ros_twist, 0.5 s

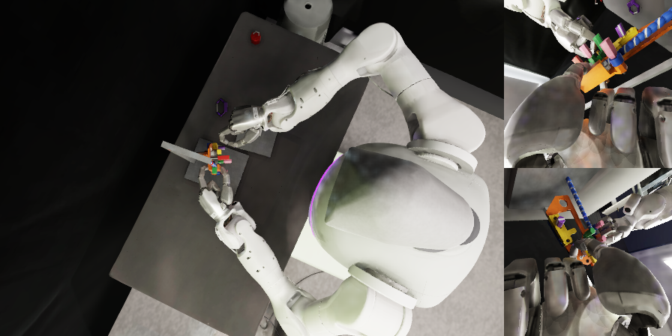R 498 -7 161, 25 77 -58, -97 14 -22, 0, tips -43 -84 191, -43 -87 190, -29 -70 100, -9 -76 95, 8 -85 85. L 490 86 185, 32 -93 -20, 94 33 -3, 32, tips -47 77 195, -46 119 195, -23 78 97, -4 79 90, 17 85 83. Camera 347 107 1089, 4 -9 -100, -90 -44 0

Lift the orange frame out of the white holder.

right_twist: {linear: {x: -0.008, y: -0.038, z: 0.005}, angular: {x: 0.00, y: 0.00, z: -0.01}}
right_gripper: {position: 0.000}
right_thumb: {thumb_x: 0.000, thumb_y: 0.000, thumb_z: 0.000}
right_index: {index_x: 0.000, index_y: 0.000, index_z: 0.000}
right_middle: {middle_x: 0.000, middle_y: 0.000, middle_z: 0.000}
right_ring: {ring_x: 0.000, ring_y: 0.000, ring_z: 0.000}
right_little: {little_x: 0.000, little_y: 0.000, little_z: 0.000}
left_twist: {linear: {x: 0.000, y: 0.000, z: 0.000}, angular: {x: 0.00, y: 0.00, z: 0.00}}
left_gripper: {position: 0.000}
left_thumb: {thumb_x: 0.000, thumb_y: 0.000, thumb_z: 0.000}
left_index: {index_x: 0.000, index_y: 0.000, index_z: 0.000}
left_middle: {middle_x: 0.000, middle_y: 0.000, middle_z: 0.000}
left_ring: {ring_x: 0.000, ring_y: 0.000, ring_z: 0.000}
left_little: {little_x: 0.000, little_y: 0.000, little_z: 0.000}
